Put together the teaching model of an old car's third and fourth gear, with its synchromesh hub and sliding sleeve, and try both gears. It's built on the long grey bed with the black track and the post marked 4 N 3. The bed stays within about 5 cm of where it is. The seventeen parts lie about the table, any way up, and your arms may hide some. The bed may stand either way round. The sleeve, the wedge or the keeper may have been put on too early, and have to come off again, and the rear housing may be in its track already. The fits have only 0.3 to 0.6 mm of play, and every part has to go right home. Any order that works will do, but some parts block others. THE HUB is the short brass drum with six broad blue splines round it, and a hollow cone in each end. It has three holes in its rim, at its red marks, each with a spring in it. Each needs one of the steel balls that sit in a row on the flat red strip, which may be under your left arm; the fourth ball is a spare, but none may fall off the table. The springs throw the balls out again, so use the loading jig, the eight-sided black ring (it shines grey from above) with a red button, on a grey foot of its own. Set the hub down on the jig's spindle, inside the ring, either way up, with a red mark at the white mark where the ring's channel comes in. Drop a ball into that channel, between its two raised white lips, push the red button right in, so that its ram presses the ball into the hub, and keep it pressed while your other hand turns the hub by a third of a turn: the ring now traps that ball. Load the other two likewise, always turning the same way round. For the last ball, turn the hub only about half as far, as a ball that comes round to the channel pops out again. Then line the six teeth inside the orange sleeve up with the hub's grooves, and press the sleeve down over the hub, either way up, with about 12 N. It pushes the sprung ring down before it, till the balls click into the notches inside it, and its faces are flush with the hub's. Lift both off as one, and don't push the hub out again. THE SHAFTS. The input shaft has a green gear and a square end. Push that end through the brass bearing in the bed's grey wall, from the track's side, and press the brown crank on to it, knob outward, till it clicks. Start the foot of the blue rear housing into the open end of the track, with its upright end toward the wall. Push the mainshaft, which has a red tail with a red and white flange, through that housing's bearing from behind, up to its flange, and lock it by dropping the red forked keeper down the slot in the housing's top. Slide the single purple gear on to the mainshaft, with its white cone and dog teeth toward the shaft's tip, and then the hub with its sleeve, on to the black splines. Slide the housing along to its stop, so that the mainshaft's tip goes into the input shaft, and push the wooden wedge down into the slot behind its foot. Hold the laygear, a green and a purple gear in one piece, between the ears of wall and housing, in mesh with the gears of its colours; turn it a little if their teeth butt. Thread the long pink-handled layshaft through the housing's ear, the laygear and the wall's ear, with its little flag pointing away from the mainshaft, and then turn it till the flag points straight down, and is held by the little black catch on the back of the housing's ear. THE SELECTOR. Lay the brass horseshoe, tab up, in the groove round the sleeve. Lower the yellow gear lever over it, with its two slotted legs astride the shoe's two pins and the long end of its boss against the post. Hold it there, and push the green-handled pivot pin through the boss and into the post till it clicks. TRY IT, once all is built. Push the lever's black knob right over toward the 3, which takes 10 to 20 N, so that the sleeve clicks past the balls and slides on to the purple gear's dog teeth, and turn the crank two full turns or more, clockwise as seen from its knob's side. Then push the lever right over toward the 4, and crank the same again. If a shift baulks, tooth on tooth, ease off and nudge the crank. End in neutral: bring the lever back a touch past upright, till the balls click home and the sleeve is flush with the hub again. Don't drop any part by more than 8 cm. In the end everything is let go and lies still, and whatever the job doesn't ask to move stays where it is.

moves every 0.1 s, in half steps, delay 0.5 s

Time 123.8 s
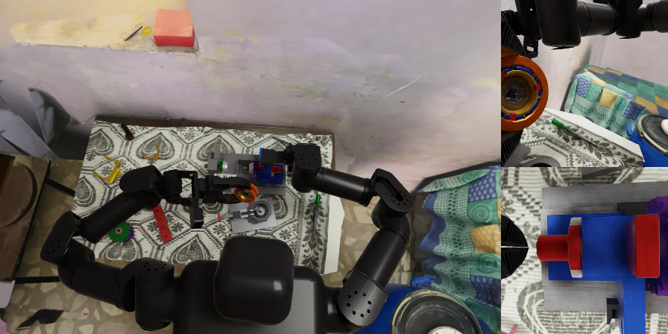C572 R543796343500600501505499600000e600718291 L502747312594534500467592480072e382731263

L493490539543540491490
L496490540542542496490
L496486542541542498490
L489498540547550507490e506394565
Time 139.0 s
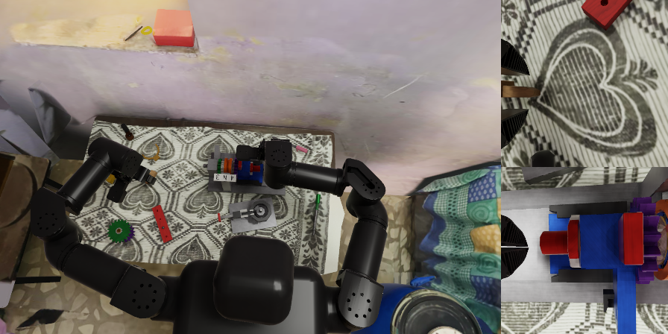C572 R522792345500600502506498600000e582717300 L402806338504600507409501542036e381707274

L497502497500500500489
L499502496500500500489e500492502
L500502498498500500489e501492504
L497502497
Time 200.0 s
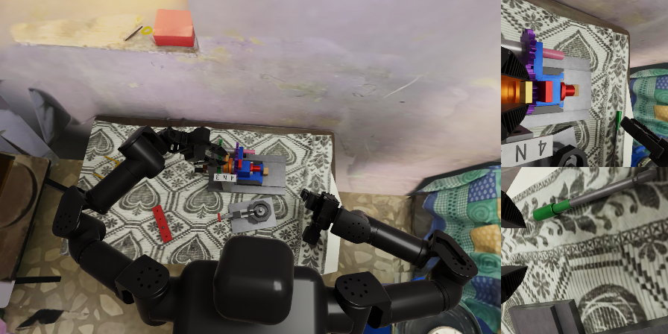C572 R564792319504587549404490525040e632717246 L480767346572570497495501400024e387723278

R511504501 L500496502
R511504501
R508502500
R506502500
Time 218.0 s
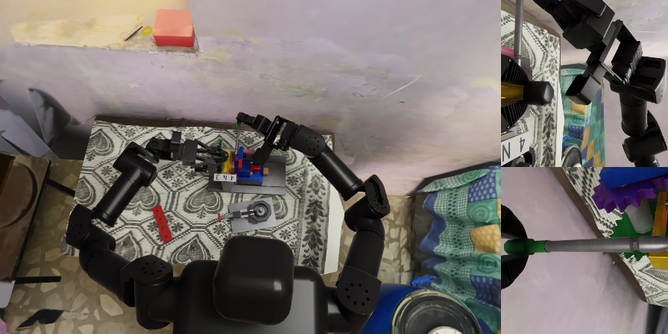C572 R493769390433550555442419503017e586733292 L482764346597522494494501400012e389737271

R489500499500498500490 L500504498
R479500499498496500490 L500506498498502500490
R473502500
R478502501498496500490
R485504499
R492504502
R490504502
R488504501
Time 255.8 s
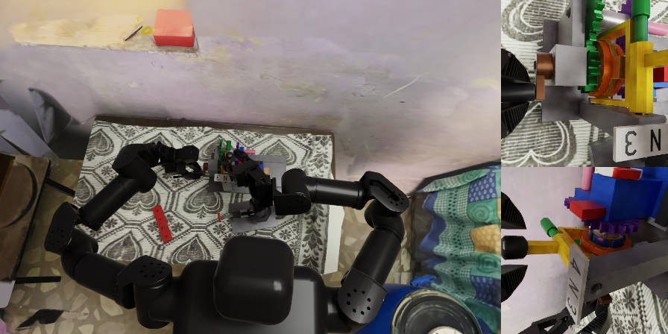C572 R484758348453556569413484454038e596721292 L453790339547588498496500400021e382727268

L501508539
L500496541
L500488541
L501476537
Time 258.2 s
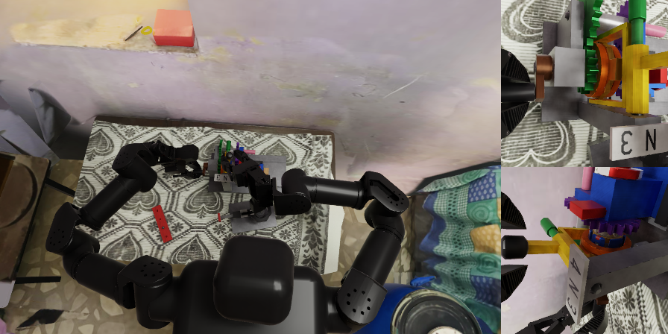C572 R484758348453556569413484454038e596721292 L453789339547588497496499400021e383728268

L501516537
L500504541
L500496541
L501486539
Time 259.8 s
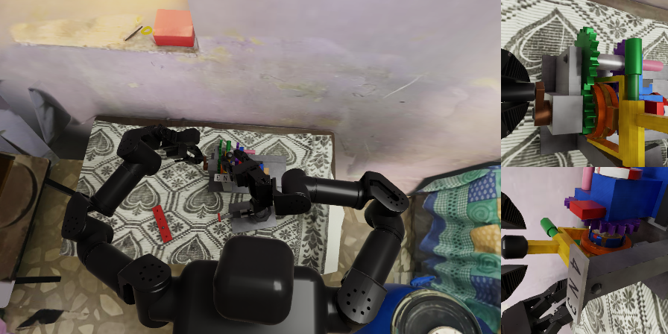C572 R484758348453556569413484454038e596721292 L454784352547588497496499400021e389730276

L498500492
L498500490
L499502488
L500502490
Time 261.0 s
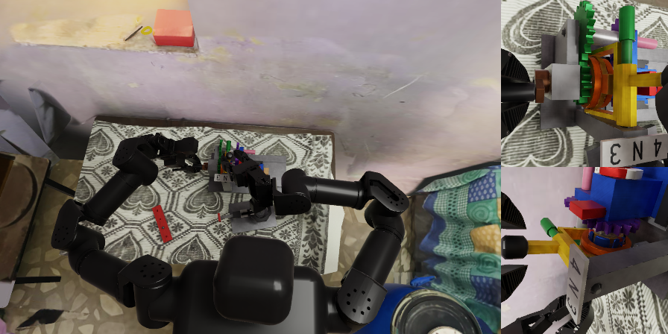C572 R484758348453556569413484454038e596721292 L454783343547588497495499400021e385729271

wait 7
R500500500500500500463
R500500500500500500463
R500500500500500500472
R500500500500500500476
R500502500500500500476
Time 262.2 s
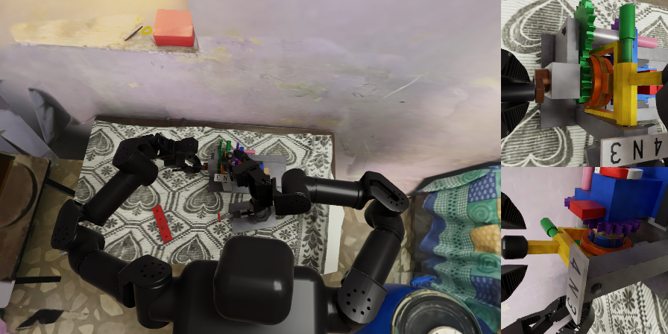C572 R484758348453556569413484454038e596721292 L454783343547588497495499400021e385729270

R500500500500500500476
R496502499500500490490
R490502500499500478490
R486502501499500471490
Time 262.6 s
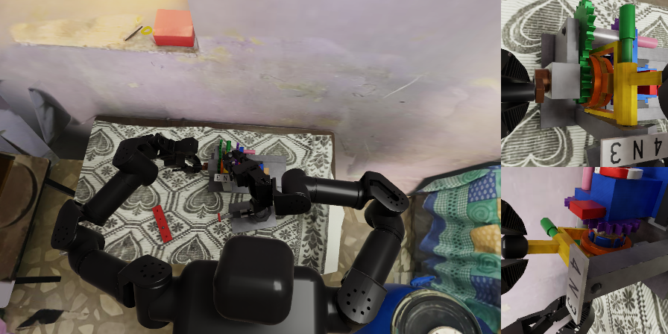C572 R484758348453556569413484454025e595720294 L454783343547588497495499400021e385729270

R488502501500500473490
R492502502500500484490
R492502500500500490490
R492502500498500490490
R491502498498500492490
R494500500
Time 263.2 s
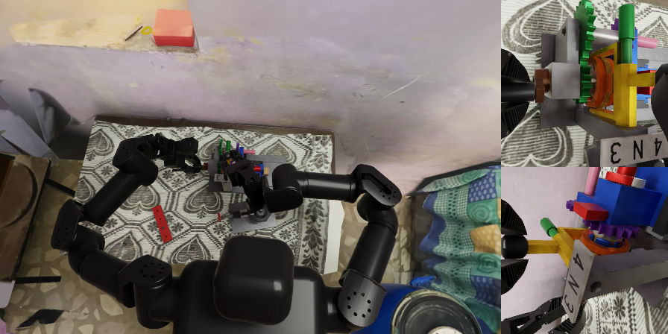C572 R481758347463563568411499454025e589716298 L454783343547588497495499400021e385729270

R496502499
R502502500501500504490
R506502500
R504502501499500504516
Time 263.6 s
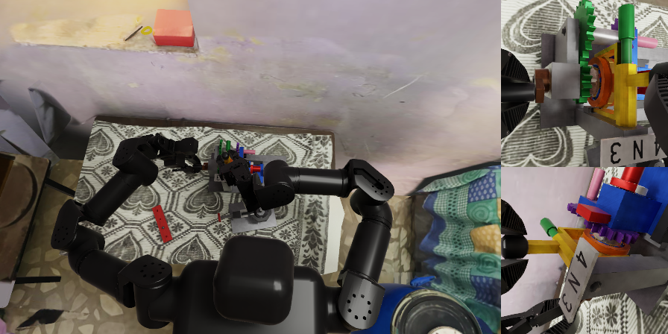C572 R480758347468566568411504454025e584713300 L454783343547588497495499400021e385729270

R502502501499500502516
R502502500500500500514
R502500501500502500506
hold
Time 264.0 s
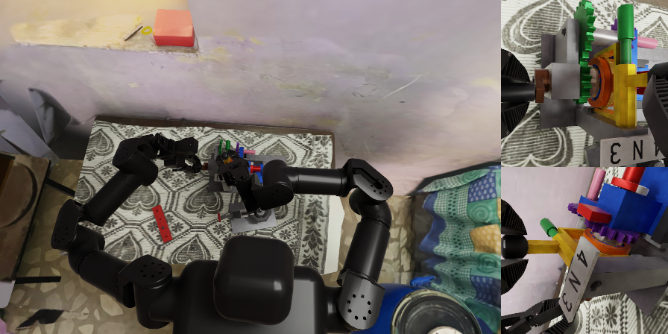C572 R480758347467565568411504454025e584713300 L454783343547588497495499400021e385729270

hold
hold
hold
hold
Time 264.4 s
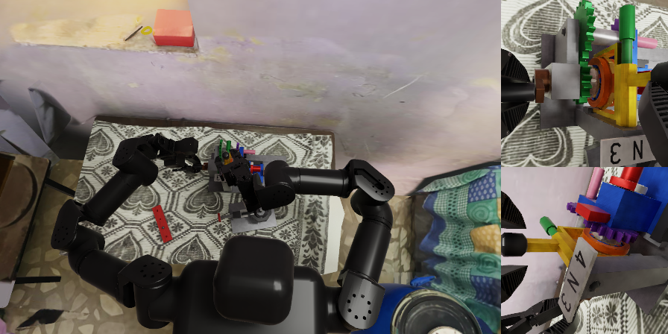C572 R481758347467565568411503454040e585714300 L454783343547588497495499400021e385729270

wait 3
L499500502502500500526
L499500502502500500526
L497500503502498501523
L493500506500498502510
L495500503
L495500503
hold
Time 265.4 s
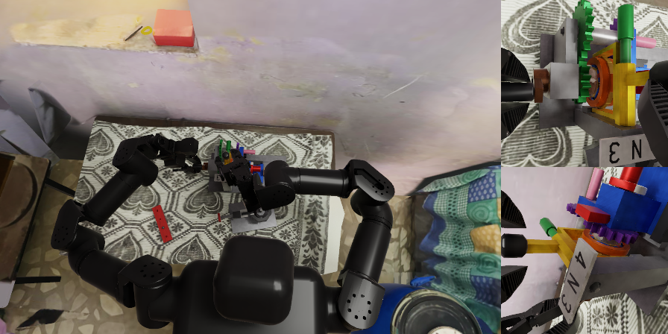C572 R481758348467565568411503454040e585714300 L454783343548588497494499400036e385729270

hold
R508484482 L478498501
R518466463 L455496501
R519454454 L447478501
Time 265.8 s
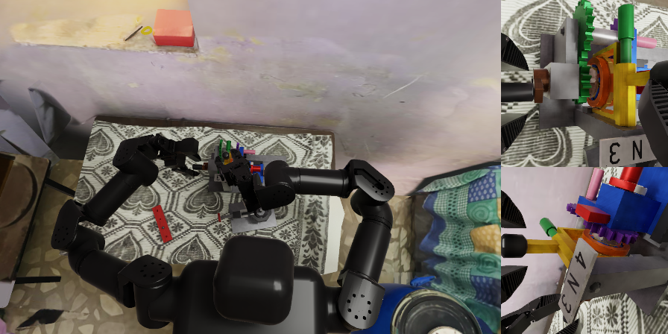C572 R481758348467565568411503454040e585714300 L454783343547588497495499400046e384729270

R519450454 L455462501
R519452454 L460444504
R518452454 L462434505
R510470473 L477458506
R502486491 L493484504
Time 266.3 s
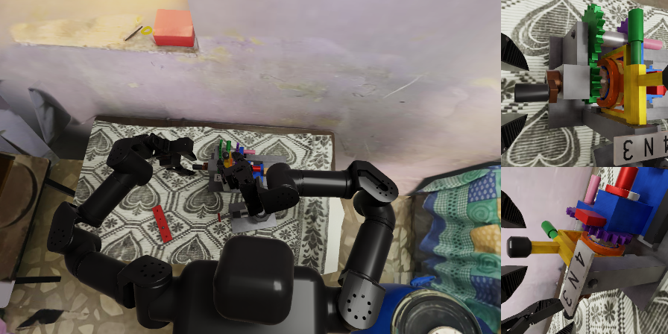C572 R483754343468566568411503455040e587713299 L449782344547588497495500400046e383727269

hold
hold
hold
hold
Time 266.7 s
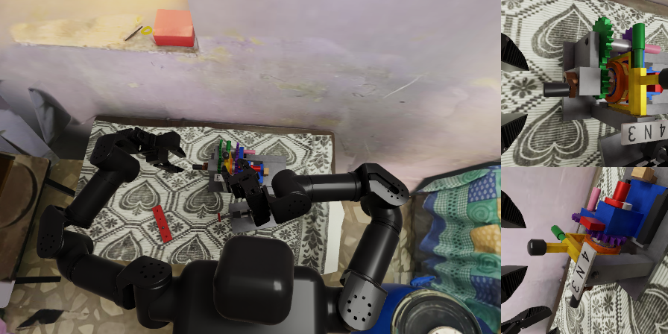C572 R487745334467566568411503455040e591710298 L440771344547588498495500400046e380722267

hold
hold
hold
hold
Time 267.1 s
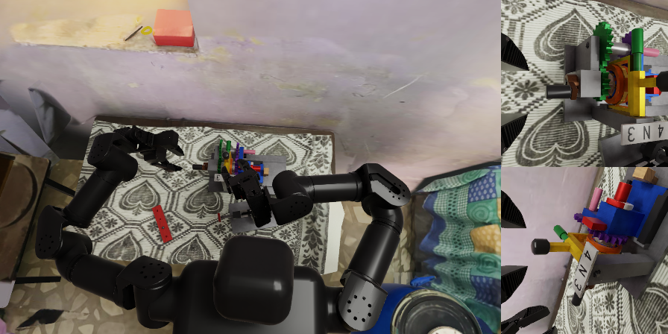C572 R487745334467566568411503455040e591709298 L440771344547588497495500400046e380721266

hold
hold
hold
hold
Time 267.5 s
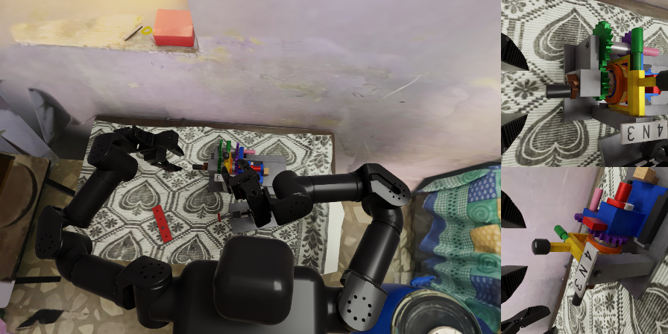C572 R487745334467565568411503454040e591709298 L440771344547588497495499400046e380721266

hold
hold
hold
hold
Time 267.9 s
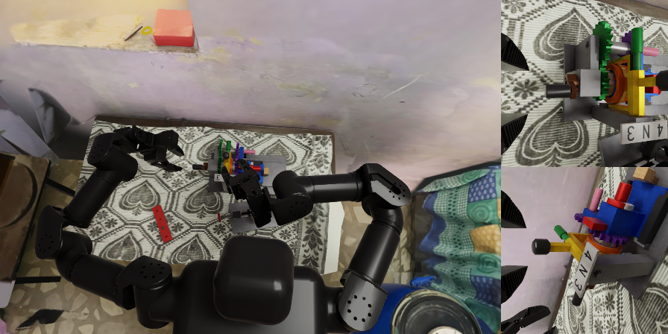C572 R487745334467565568411503454040e591709298 L440771344547588497495499400046e380721266

done
